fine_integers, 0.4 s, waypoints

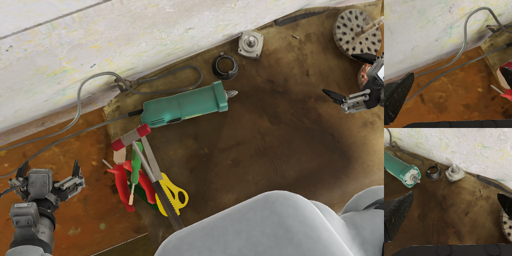R 297 -388 237, 70 37 -61, 46 -89 -1, 100. L 369 241 173, 71 -24 -67, -36 -93 -5, 100. Camera 96 29 1292, 19 -8 -98, -39 -92 0
29683,-38798,23718,-25628,-6275,-12609,10040,36875,24096,17329,27239,-5360,12308,10040

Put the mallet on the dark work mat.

28769,-30757,21706,-24595,-9175,-11092,10040,30928,28786,18488,25640,-10154,9748,10040
